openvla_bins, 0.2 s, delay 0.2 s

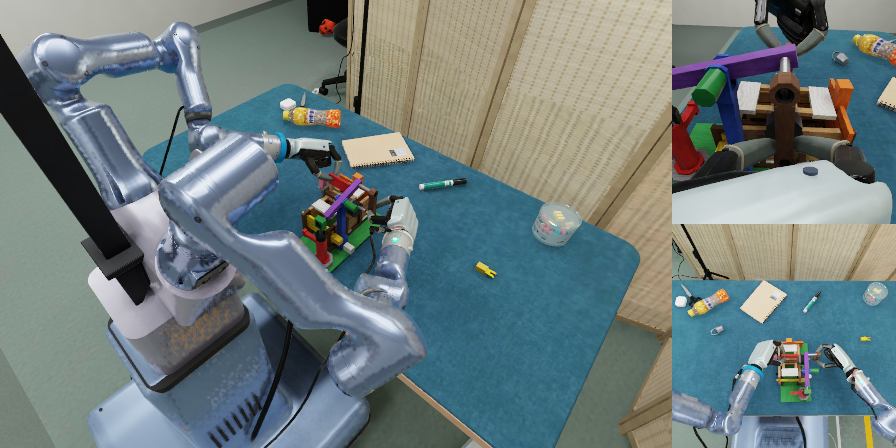R 86 -35 917, -71 -22 67, 64 -58 50, 13, tips -6 78 131, -4 116 138, -12 86 85, -30 85 81, -49 91 78. L -6 -113 956, 56 82 11, 65 -52 56, 6, tips -8 79 131, -6 111 137, 5 86 86, 23 87 81, 41 93 79. Camera 780, 0 -68 -73

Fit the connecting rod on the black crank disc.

125 126 129 127 128 127 0 128 128 128 128 128 128 128 128 128 128 128 128 128 128 128 128 128 128 128 128 128 0 128 128 128 128 128 128 128 128 128 128 128 128 128 128 128
